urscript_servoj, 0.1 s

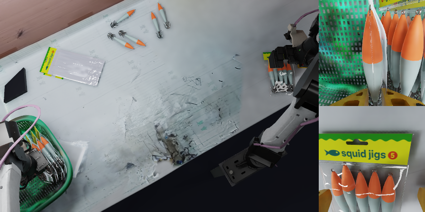R joints -56 114 77 -58 -8 -31, 211 -577 29, 7 15 -99, -42 -89 -16, 93. L joints -7 96 69 -64 -4 -17, 290 288 90, 0 8 -100, 17 -98 -7, 13. Camera 58 3 1059, 22 -12 -97, -49 -87 0
servoj([-0.9723, 1.9844, 1.3494, -1.0172, -0.1446, -0.5357]) # right
rq_move(3) # right
servoj([-0.1182, 1.6718, 1.2093, -1.1166, -0.0739, -0.2891]) # left
rq_move(220) # left

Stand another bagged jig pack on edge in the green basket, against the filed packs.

rq_move(0) # right
servoj([-0.1162, 1.6698, 1.2033, -1.1282, -0.0621, -0.2926]) # left
rq_move(255) # left
